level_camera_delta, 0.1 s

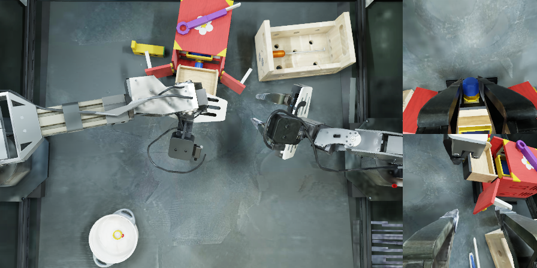R 134 777 103, -74 57 37, 18 -35 92, 43. L -6 833 118, 1 100 5, -99 1 14, 17. Camera 952, 2 100 7, 100 -2 0

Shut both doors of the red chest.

R503503502487513504501 L500500500500500500483
